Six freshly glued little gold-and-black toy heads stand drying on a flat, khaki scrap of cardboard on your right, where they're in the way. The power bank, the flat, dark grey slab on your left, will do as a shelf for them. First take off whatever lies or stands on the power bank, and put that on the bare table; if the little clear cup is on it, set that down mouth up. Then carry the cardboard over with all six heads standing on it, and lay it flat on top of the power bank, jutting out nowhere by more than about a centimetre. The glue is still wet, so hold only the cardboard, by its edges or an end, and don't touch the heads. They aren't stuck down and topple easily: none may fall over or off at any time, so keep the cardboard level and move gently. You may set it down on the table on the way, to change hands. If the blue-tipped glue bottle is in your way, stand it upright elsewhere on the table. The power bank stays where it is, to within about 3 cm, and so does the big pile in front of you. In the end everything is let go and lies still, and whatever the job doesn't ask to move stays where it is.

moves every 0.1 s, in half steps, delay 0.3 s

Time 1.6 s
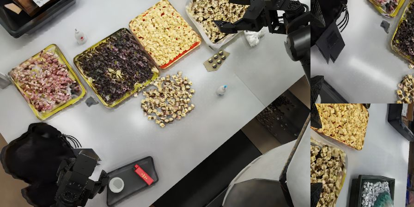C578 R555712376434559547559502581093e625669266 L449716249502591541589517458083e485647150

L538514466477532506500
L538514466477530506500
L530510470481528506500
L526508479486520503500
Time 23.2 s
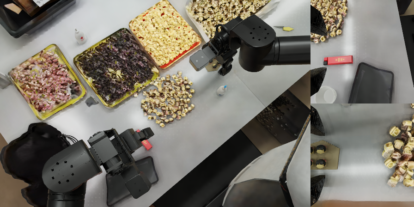C578 R555743339500600501442500582070e628651311 L489716268526595516419531450057e459640182

hold
hold
hold
hold
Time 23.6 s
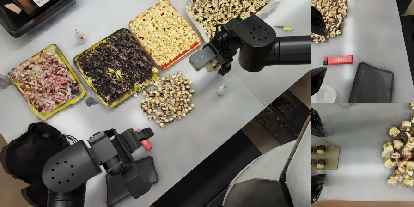C578 R555742338500600501442500582066e628651311 L489716268526595516419531450057e459640182

R503498499500500500495
R504498498500500500495
R501500498500500500491
R501500498500500500491
R501500498500500500491
R501500498500500500491
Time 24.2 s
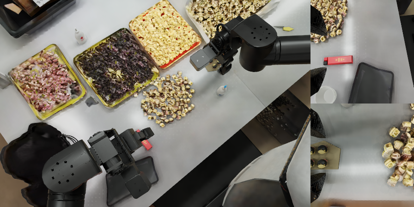C578 R555742339500600501442499582062e628651312 L489716268526595516419531450057e459640182

R501502498498500499491
R502502497498500499491
R501502498500500500495
R501502498500500500495
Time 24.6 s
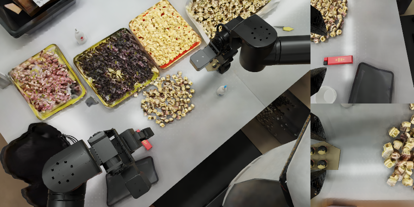C578 R555742339500600501442499582053e629651312 L489716268526595516419531450057e459640182

R501498498500500500495
R501494498500500500506
R502488494
R500482490
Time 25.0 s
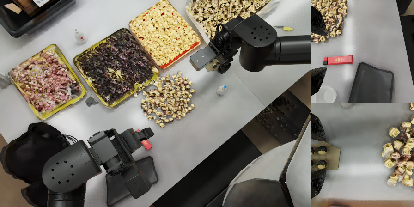C578 R555742339500600501442499582052e629651312 L489716268526595516419531450057e459640182

R496480485
R491478482
R492486490
R494494498
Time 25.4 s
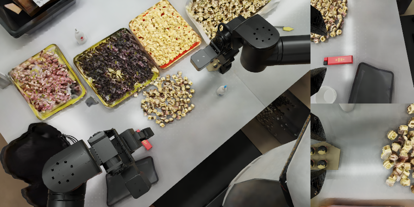C578 R555739337500600501443499582052e629650312 L489716268526595516419531450058e459640182

hold
hold
R488494492
R478490482
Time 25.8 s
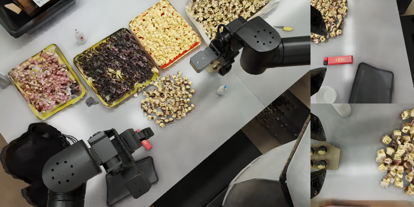C578 R555737335500600501442500582052e629650312 L489716268526595516419531450058e459640182

R457482468497494501500
R447476461499490502500
R456480472502492501500
R461484466500488500500
R456482458500482500500
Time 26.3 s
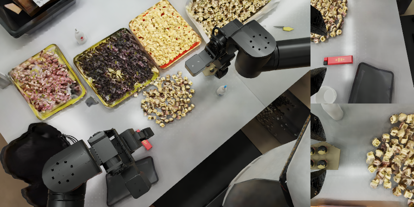C578 R549734331501600500441500581052e625651312 L489716268526595516419531450058e459640182

R451482452499480502500
R458486444499476502500
R465488437500472500500e470492511
R470492438500474500500e469490513
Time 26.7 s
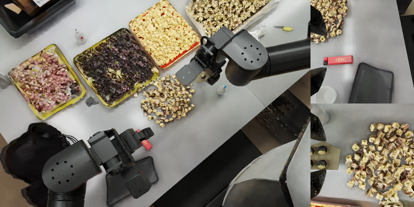C578 R541730323501600500434500575052e619652313 L489716268526595516419531450058e459640182

R474494439502474501500
R482498432500474500500
R483500425498472499500
R487500428500472500500
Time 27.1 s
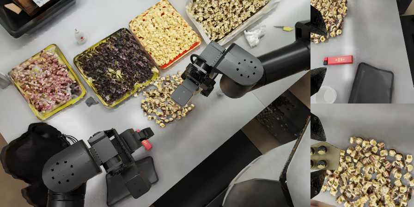C578 R534728312500600501421500562052e613651314 L489716268526595516419531450058e459640182

R489502427500472500500
R493504425500474500500e473496504
R495504426500474500500e469494506
R498502428500472500500
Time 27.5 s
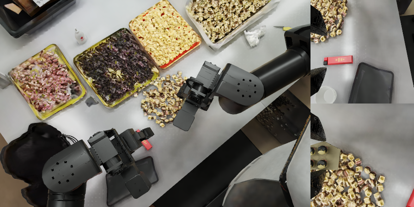C578 R531728297500600501411500546052e609652313 L489716268526595516419531450058e459640182

R499504427499472502500
R501506425500472500500
R502508423500470500500
R502506443500478500500e470496498
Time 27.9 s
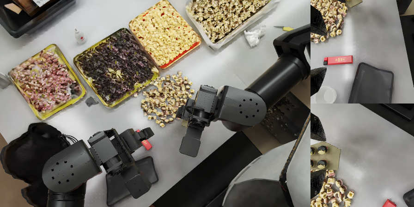C578 R531729283500600501404500529052e603653313 L489716268526595516419531450058e459640182

R502512465500480500500e475490507
R497516476500478500500
R499528480500482500500
R499538487500490500500
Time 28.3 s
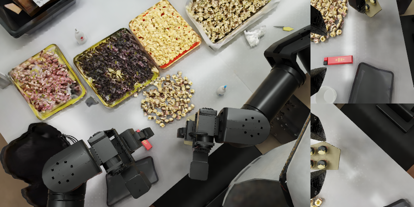C578 R531731270500600501401500512052e599654311 L489716268526595516419531450058e459640182

R503542492
R505540493
R503530495
R503520492
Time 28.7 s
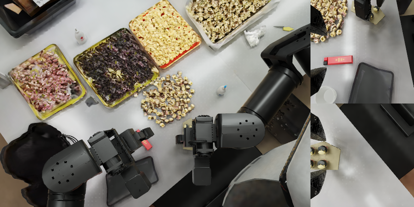C578 R530736267499600501400499501052e597653311 L489716268526595516419531450058e459640182

R502510494500498500514
R502504494500498500513
R501502496498498499510
R501502496
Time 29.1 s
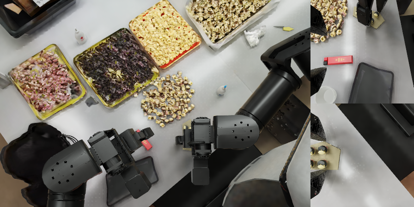C578 R531741267500600501400500501053e598655309 L489716268526595516419531450058e459640182

hold
hold
hold
R498484499
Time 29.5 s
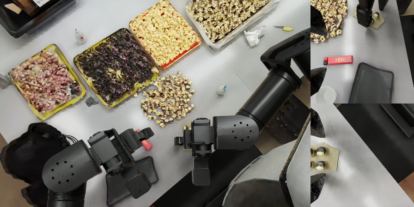C578 R531742266500600500400500500064e598655309 L489716268526595516419531450058e459640182

R500468500
R496458502
R498458503
R496474502
R498492503
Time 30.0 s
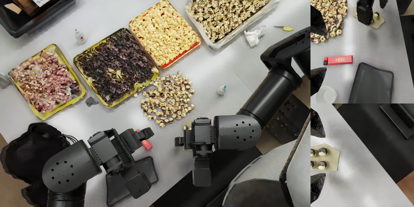C578 R531738266501600500400501500064e597654310 L489716268526595516419531450058e459640182

hold
hold
hold
hold
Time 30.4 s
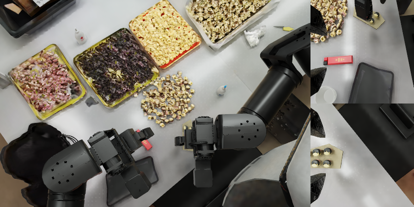C578 R531734266500600500400500500064e597653311 L489716268526595516419531450058e459640183

R513496509502504501500 L516506501499506502500
R528492516502506501500 L532510500498510506500
R552490523498508499500 L555516501499518509500
R564488527498510499500 L567518502498524511500
R555490523500508500500 L561514503497520508500
R555492519498508499500 L558514504497520508505
R562494523498510499500e553478522 L561518503496522512505
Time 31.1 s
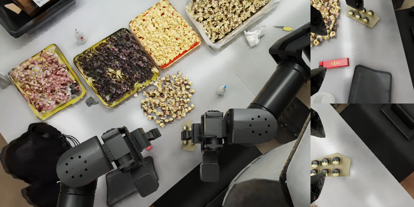C578 R538732270500600501400500505064e604651314 L496719268522597512413525457058e461643186

R567494529498510499500e560474522 L571518503498524511500
R566492531501508498500 L570520504498524511500
R565494533501510498500 L565522504498526511500
R567496526498510499500 L565524504498524511500
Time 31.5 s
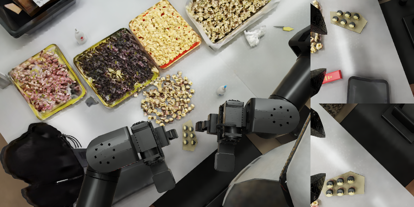C578 R549730276500600500401500513064e615648318 L507723268515599506406517470061e465648193

R543500515498506499500 L540514501498514506500
R534498511498506499500 L536514501497512505500
R534496514500506500500 L530518502497514508500
R540498516500506500500 L540518501498514506500
